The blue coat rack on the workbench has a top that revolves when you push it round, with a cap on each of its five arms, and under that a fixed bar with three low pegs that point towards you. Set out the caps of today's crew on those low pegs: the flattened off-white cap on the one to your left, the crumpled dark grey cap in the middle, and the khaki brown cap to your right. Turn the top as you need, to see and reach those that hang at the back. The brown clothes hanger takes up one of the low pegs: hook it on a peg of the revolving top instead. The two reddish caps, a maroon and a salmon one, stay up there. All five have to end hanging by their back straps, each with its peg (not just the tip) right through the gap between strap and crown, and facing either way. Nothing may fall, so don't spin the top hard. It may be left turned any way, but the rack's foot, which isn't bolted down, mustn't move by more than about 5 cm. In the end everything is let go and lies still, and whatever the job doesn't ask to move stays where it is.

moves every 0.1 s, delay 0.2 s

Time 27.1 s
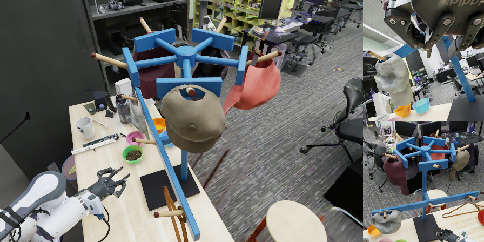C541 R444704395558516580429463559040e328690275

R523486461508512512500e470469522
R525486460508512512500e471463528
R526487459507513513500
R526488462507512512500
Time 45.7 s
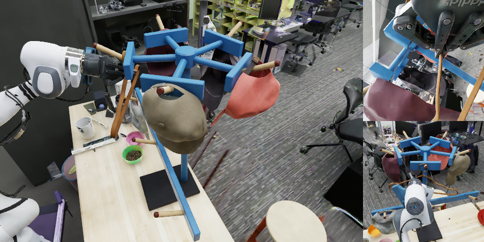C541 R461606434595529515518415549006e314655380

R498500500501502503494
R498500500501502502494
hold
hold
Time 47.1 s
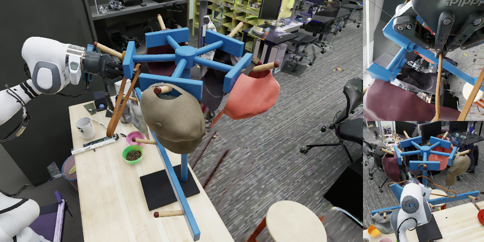C541 R461607436594532510524414546006e316655382

R502497508499504499494
R502497507499504500494
R501497505
R500497503
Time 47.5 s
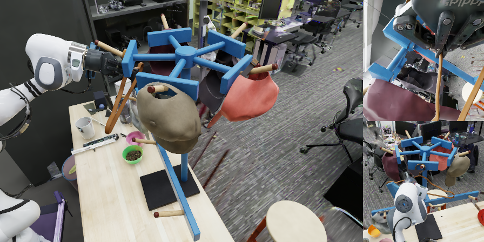C541 R461607438595532506526414545006e318656385

R500498501
R500498500
R500498500
R500498500
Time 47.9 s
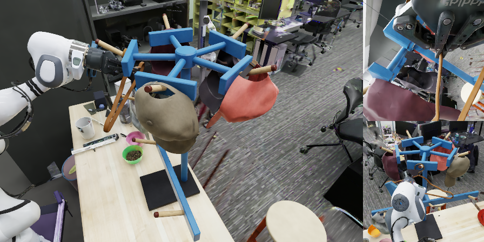C541 R462607439595532504527415545006e319657386

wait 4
R500500498
R500501496
R500502494
R500503492
R500503492
R500503493
R499504495500499500534
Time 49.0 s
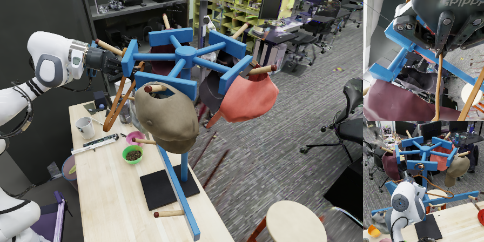C541 R462606439595531504527415545006e319657386

R499504496500499500534
R499504496500499500532
R499504496500499500522
R499505497501499500513
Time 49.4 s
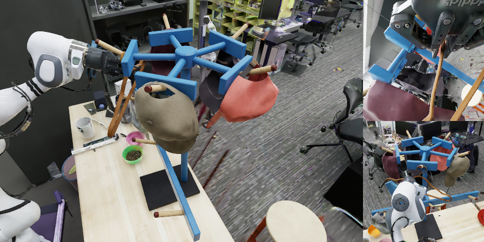C541 R462606438595531503527415545022e319657386

R500504500
R500503501
R500502502
hold
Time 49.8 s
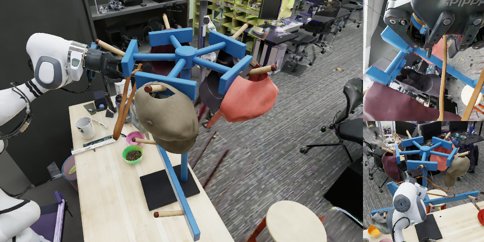C541 R462607437595531503526415545040e318657386

hold
hold
hold
hold
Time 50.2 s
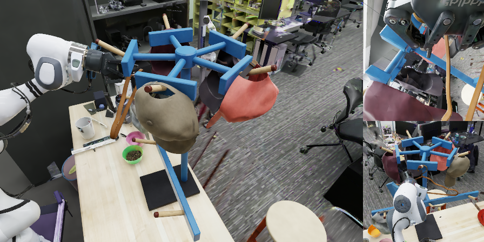C541 R462607437595531504526415545040e317657386

hold
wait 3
R486495499
R472490498
R468490499
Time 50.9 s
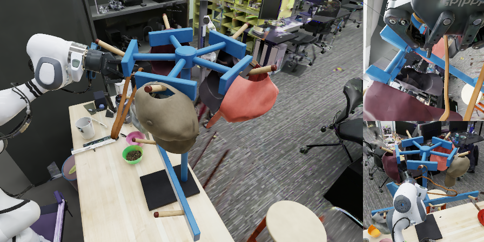C541 R461607437595531504526414545040e317657386

R461494494497500501500
R458500489494500502500
R462504487493501502500
R470515477487501502530
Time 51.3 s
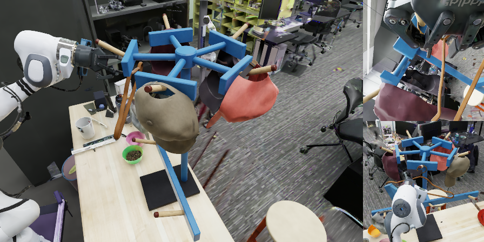C541 R453602437596529506523414546040e311658385

R478525468482501502530
R487526471484501502527
R490528467482501502517
R490529465478501500507
